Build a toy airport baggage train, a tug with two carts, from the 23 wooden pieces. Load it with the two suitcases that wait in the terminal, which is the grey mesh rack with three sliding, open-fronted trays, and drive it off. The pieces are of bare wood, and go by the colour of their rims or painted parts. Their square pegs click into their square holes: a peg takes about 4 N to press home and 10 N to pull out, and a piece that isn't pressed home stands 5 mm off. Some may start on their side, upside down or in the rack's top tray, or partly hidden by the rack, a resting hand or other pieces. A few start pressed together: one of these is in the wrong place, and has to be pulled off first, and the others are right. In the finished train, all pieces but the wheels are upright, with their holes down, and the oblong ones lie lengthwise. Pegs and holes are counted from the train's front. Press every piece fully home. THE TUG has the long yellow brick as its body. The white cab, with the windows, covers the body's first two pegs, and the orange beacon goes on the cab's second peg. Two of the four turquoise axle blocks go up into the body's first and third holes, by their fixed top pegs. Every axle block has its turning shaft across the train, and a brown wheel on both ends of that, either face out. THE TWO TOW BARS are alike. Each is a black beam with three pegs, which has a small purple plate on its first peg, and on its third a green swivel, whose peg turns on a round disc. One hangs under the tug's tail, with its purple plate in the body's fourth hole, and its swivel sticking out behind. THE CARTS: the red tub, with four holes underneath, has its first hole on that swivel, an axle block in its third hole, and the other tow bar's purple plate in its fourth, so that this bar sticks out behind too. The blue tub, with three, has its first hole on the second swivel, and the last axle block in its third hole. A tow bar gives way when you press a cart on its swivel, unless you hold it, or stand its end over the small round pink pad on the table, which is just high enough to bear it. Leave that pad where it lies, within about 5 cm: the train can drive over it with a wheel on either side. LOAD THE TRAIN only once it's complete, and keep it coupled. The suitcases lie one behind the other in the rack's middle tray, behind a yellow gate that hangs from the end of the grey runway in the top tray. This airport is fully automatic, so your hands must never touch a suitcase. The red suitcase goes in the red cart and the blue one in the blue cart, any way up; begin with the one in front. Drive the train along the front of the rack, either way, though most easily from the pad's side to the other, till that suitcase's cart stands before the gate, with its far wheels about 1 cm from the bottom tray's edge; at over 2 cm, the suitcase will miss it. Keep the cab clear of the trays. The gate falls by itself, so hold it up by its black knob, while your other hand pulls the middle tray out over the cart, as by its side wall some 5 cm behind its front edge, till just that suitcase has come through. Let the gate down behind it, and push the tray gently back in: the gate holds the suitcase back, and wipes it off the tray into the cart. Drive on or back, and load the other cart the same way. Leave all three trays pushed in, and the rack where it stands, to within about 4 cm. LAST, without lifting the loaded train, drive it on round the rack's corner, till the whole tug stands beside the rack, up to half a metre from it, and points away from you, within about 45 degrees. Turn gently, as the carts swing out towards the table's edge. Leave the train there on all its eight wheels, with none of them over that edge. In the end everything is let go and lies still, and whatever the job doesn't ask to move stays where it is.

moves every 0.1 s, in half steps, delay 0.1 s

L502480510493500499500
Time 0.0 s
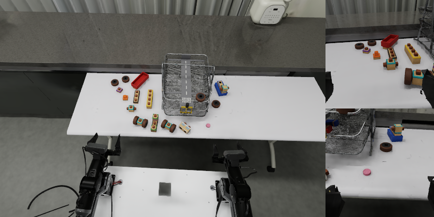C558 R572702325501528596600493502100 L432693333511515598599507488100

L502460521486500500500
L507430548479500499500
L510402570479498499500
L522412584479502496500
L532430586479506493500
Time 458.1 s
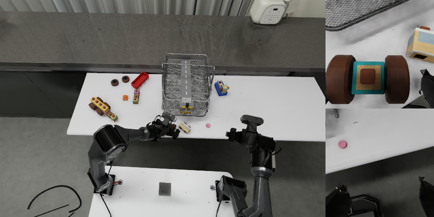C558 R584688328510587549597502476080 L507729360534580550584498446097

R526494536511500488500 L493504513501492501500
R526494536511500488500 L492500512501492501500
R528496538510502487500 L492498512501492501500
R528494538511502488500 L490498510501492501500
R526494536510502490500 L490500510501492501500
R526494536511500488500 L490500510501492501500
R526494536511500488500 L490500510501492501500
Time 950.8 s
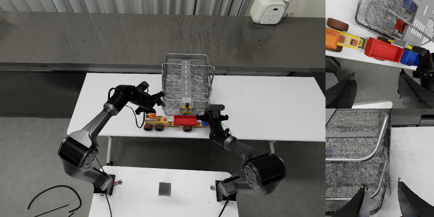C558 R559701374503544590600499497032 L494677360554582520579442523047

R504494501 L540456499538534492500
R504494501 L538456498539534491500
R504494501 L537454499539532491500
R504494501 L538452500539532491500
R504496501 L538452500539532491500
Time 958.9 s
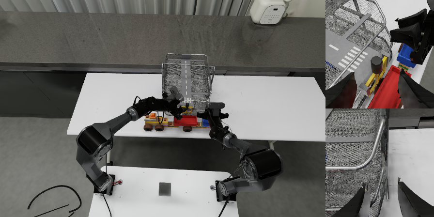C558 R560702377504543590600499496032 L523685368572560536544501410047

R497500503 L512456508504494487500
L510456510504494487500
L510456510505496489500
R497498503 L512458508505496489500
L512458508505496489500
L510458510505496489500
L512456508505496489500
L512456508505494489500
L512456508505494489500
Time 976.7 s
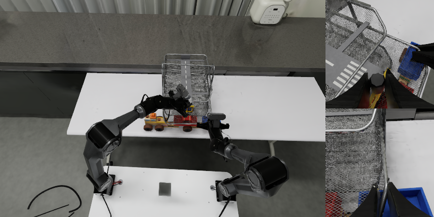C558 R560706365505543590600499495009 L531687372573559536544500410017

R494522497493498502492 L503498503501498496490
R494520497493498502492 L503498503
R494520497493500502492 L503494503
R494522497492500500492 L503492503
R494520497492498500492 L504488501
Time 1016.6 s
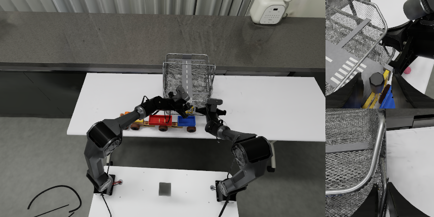C558 R562706386511543590599500487007 L531689372574557536544500410024

L501492499501500499484
L501492499501500499484
L500492500501500499484
L500492500
L501492499
L501492499
L500490500
L500492500
L501490499
L500492500
L500492500
L501492499
L501492499
L501492499
L500492500
L500492500
L501492499
L501492499
L500492500
L501492499
L500492500
L500492500
L501492499
L501492499
L501492499
L501492499
L500492500
L501492499
L501484499
L500476500
L499466501
L496458502
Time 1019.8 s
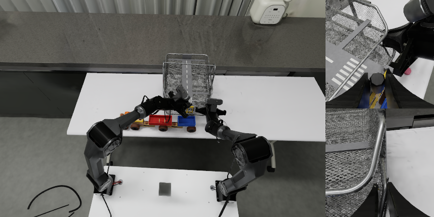C558 R562706386511543590599500487007 L531688372573557536544500410016

R497502492 L494456500
R497506483 L494458497
R495508473497500500500 L496468496
R495510465 L496476496
R496512460 L496482496
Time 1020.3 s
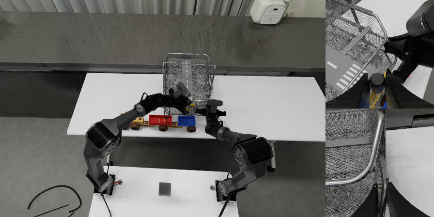C558 R562706384512542590599500487007 L531683373573557536544501410016

R496512460 L496484496
R496514460494498500500 L496484496
R498514459 L497486497
R496516458 L496488499
R496518458494500500500 L496490499
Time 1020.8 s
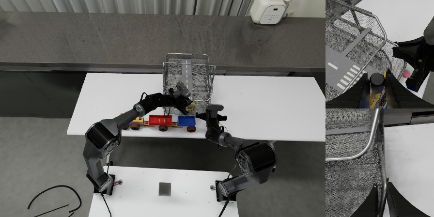C558 R561706377511542590599500488008 L531683373573557536544501410016

R496518460493500499500 L497490497
R498518459493500499500 L499490499
R498518459493500499500 L497490500
R498520459493500499500 L499490499
R498520459493498499500 L499490499
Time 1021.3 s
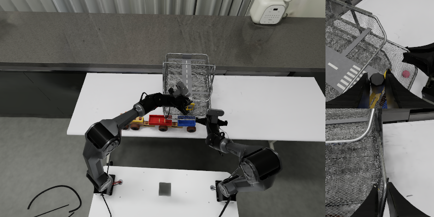C558 R560706370511542590599500487008 L531682373573557536544501410016

R498522459493498499500 L499490499
R498522459491498497500 L499492499
R498522459491500497500 L499492499
R498522459491498497500 L499490499
R498522459491498497500 L499492499
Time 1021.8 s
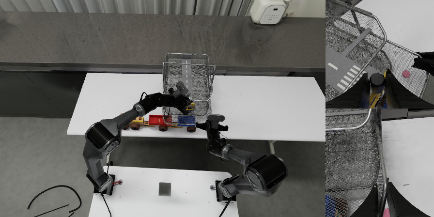C558 R560706363511542590599500488008 L531682373573557536544501410016

R498524459491498497500 L499492499
R498524462491498495500 L499490499
R499524472491498495500 L499492499
R499524475491498495500 L499492499
R498524476491498495500 L499492499
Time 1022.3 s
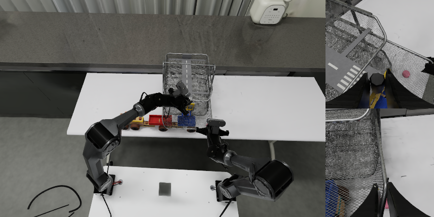C558 R560706357511542590599500488008 L531682373573557536544501410016

R498524473491498495500 L499490499
R498524479491498495500 L499492499
R498524479491498495500 L499492499
R499524477491498495500 L499492499
R500524480491498495500 L499492499
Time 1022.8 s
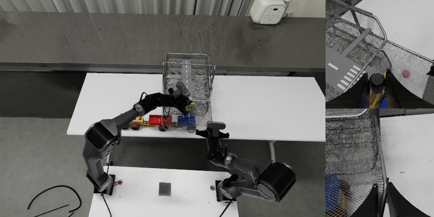C558 R559706353511542590599500487008 L530682373573557536544501410016

R500524486491498495500 L499492499
R501524490491498495500 L499492499
R500524492491496495500 L499494499
R501524493491496495500 L500496500
R501524493490498496500 L500496500
R501524493490498496500 L500496500
R501524493490498493500 L500496500
R501524493491498495500 L500496500
R501524493491496495500 L500496500
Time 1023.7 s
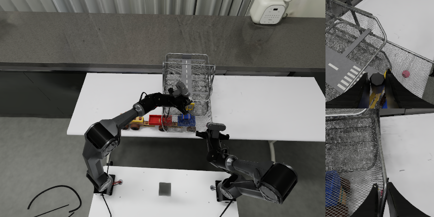C558 R559706352511542590599500487008 L530682373574557536544501410017

R501524493490498496500
R501524493490498496500 L500496500
R501524493491498495500
R501524493491498495500
R501524493491498495500
R501524493491498495500
R501524493491498495500
R503524494491498495500
R503524494491498495500
R501522496491498495500
R501522496491498495500
R503522494491498495500
R501522496491498495500
R501522496491498495500
R501522496491498495500
R501522496491498495500
R503522494491498495500 L500504500
R501522496491498495500 L500508500
R501520496491498495500 L501516499
R501520496491498495500 L504524496
R500520494491498495500 L504530498
R500520494491498495500 L504536498
R501520496491498495500 L504532498
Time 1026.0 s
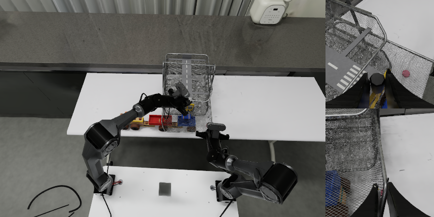C558 R559706352511542590599500487008 L530683372574556537544501410017

R501520496491498495500 L504532498
R501520496491498495500 L506534500
R501520496493498496500 L506538500
R500520494493498496500 L504540501
R501518493493498496500 L504542501
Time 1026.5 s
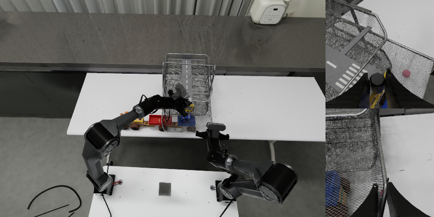C558 R559706352512542590599500487008 L530685372575555537544501410017

R501518493493498496500 L506540500
R501518493493498496500 L506536500
R501518493493498496500 L503532500
R501518493493498496500 L503530500
R501518493493498496500 L506530500
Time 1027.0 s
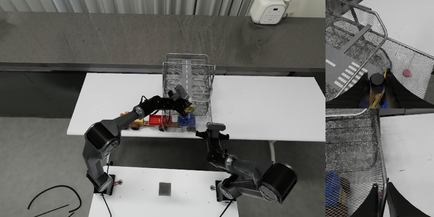C558 R559706352512542590599500487008 L530686372575555537544501410017

R501518493493498496500 L506530500
R501518493493498496500 L504530498
R501518493493498496500 L503530500
R501518493493498496500 L504530501
R501518493493498496500 L504530498
R501518493493498496500 L504530498
R501518493493498496500 L503530500
R501518493493498496500 L503530500
R501518493493498496500 L503530500
R501518493493498496500 L503532500
R501518493493498496500 L504532498
R501518493493498496500 L504528498
R501518493493498496500 L504526498
R501518493493498496500 L504526498
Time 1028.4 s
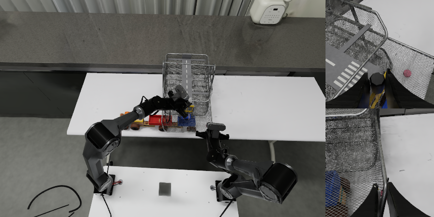C558 R559706352512542590599500487008 L530686372575555538544501410017

R501518493493498496500 L504526498
R501518493493498496500 L503526497
R501518493493498496500 L503526497
R501518493493498496500 L504526498
R501518493493498496500 L504526498
R501518493493498496500 L503526497
R501514496493498496500 L504528498
R501510496493498496500 L504532498
R500504494493498496500 L503536497
R498502496493498496500 L503536497
R498502496494498497500 L503534497
R497502497 L503530497
R497502497 L503526497
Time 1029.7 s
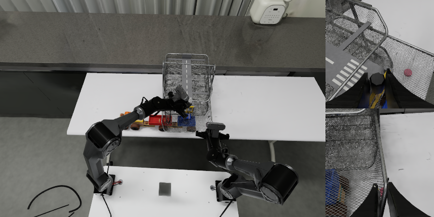C558 R559706352512544589599498488008 L530688372575555538544501410017

R497502497 L503526497
L503526497
L503526497
L503526497
L503524497
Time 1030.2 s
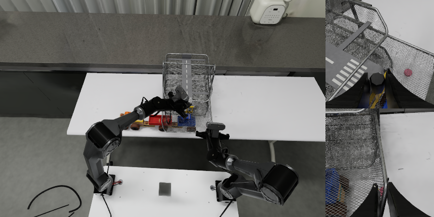C558 R559706352512544589599497488008 L530689372575555538545501410017

L503522497
L501518496
L501518496
L501518496
L501518496
L501518496
L501516496
R500500506 L500514497497504503490
R502500513 L499512499
R503498523 L497508497497506503490
R504498528501502501500 L497508497497508503490
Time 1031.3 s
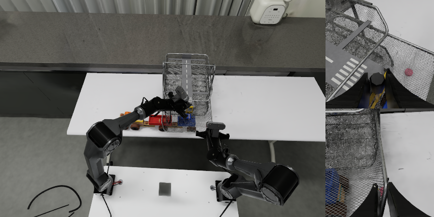C558 R559706352512545589599498488008 L530689373574555538545501411017

R505496532 L497508497497508503490
R505496532 L498508496497506503490
R506494534 L498508496497506503490
R506494534504502501500 L497508494497506503490
R506494534506502503500 L497508494497506503490
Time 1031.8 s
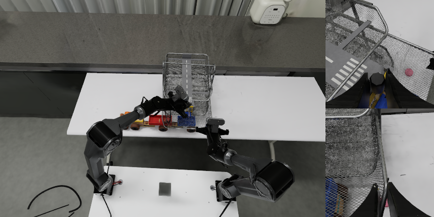C558 R559706358511545588599498488008 L530689373575555538544501410017

R506492534506504503500 L497508494497506503490
R508490535506504503500 L497508494497506503490
R508490535506504503500 L497508494497506503490
R508490535506504503500 L500508494499506504490
R509488534506504503500 L500506494
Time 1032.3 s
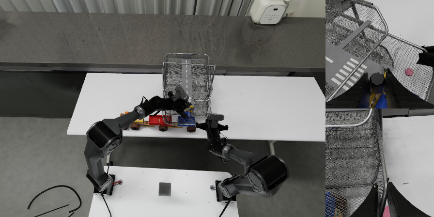C558 R560706364511545589599498489008 L530689373575555537544501410017

R509488534506504503500 L500506494
R509486534507504504500 L500506494
R511486535507504504500 L500506494
R511484535509504503500 L501506493
R511484535509506503500 L501506493
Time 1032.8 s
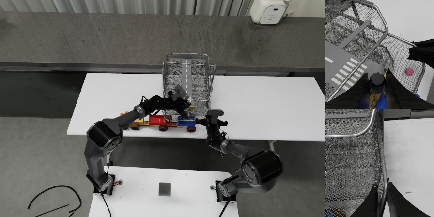C558 R560706370510545589599498489008 L530689374575555537544501410017

R511482535509506503500 L501506493
R511480535509506503500 L501506493
R511480535510504504500 L501506493
R512478536510504504500 L500506494
R512478536510506504500 L500506494
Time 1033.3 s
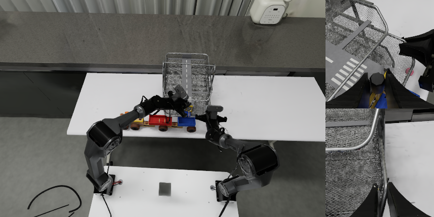C558 R560706376510544589599499489008 L530689374575555537544501410017

R512478536510506504500 L501506493
R512476536510506504500 L500506494
R511476527510506504500 L500506494
R510478524510506504500 L501506493
R512482522509506503500 L501506493
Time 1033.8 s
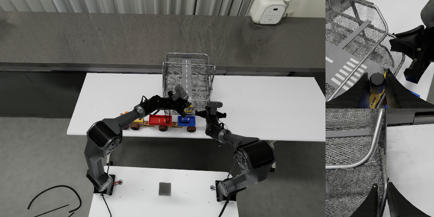C558 R561706381510544589599499489008 L530689374575556537544501410017

R510484524507506504500 L500506494
R510484518507506504500 L500506494
R509486517507504504500 L500506494
R510490515506504503500 L500506494
R510492515506504503500 L500506494
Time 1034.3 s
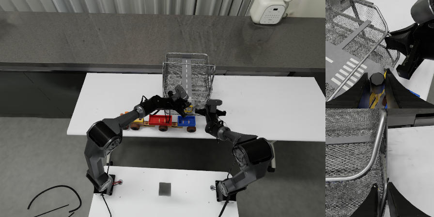C558 R561706384510544589599499489008 L530689374575556537543501410017

R509492511506504503500 L500506494
R509492505506504503500 L500506494
R509492503504504501500 L500506494
R509492503504506501500 L500506494
R509492503504506501500 L500506494
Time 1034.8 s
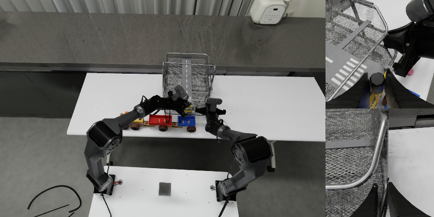C558 R561706386510544589599499489008 L530689374575556537543501410017

R509492503504504501500 L500504494
R508492500504504501500 L500504494
R508492500503504503500 L501506496
R508492500504504501500 L501504496
R508492500504504501500 L501504496
R508492500503504503500 L501504496
R508492500503504503500 L501504496
R508492500504504501500 L501504496
R508492500504504501500 L501504496
R508492500504504501500 L501504496
R508492500503504503500 L501504496
R507486501503504503500 L503500494
R509478503504504501500 L504494493
R504474504504504501500 L501490496500502500530
R502468504506504503500 L500486500500500500530
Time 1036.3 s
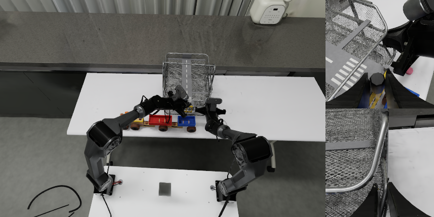C558 R561706386510544589599499489008 L530689373575557535542501409019

R503468503506504503525 L500484503500498497523
R503468503507504504524 L498474520501488493505
R510462504510508507514 L491462524501484490500
R520452508516514510500 L484456520501484487500
R521444504523516511500 L469444515501484487500
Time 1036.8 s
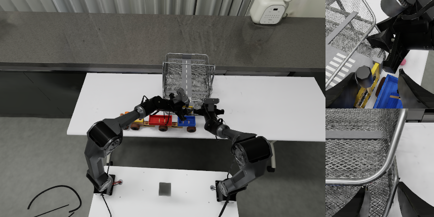C558 R559708385507550587600495495031 L530692369574561529535502406045

R523438502530518512500 L455434507501484487500
R521432484527518512500 L449426504500480486500
R519430468524516512500 L446426510497474486500
R519428457522516512500 L447428518491462486500
R523432453519518512500 L450428524485450483500
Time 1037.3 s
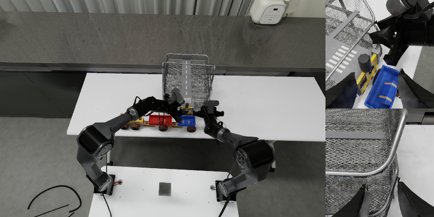C558 R556705379506547588600495496031 L522685364573562530538499408045

R523430464516514518500 L450428530484442482508
R523430475515510522500 L448426534485440478508
R521422484509500528500 L450438535487440476500
R521418490504494534500 L453452532487440476500
R531418479496492530500 L454464531490440476500
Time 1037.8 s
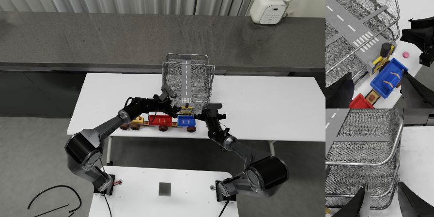C558 R554698373497547588600502502031 L512680365563566541563488423053

R540418469491494527500 L456468532491440475500
R557432455486502517500 L463466533494444475500
R568446446482510510500 L468462533496450472500
R565460455483518509500 L480460530501460473500
R570466453485524507500 L482462527502464474500
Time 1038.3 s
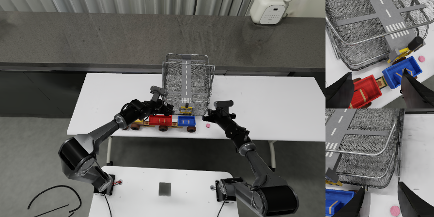C558 R560690363484561578599509514031 L502682365548571551584478451053

R568466454487528507500 L482464527502464477500
R565468457490530507500 L482464527502464477500
R564470456490534507500 L481466529502464477500
R564472453490536507500 L481468529502464477500
R558474459493534507500 L485468527502468477500
